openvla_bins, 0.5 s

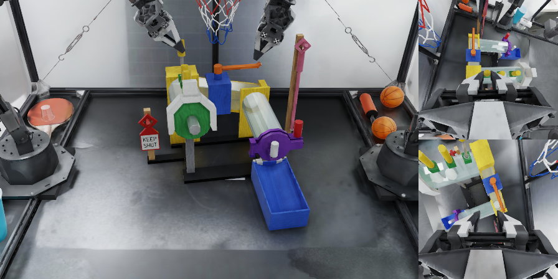R 118 -215 1058, -40 69 60, 21 -58 79, 45. L -68 -220 1033, 65 65 39, 13 41 -90, 17. Camera 729, 0 -81 -59

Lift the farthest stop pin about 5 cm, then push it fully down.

130 124 120 128 128 128 149 128 131 128 127 127 130 0
